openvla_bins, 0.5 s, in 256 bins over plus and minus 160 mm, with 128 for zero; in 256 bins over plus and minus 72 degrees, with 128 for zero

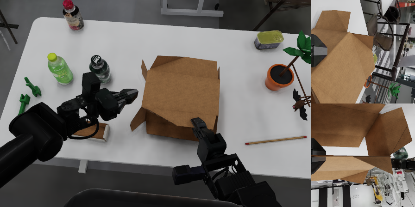R 121 58 775, -31 -68 66, 5 -71 -70, 3. L -71 -29 819, 79 -33 51, 58 67 -47, 0. Camera 896, 0 -39 -92

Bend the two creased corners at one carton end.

129 127 128 128 128 128 0 125 177 111 127 141 93 0
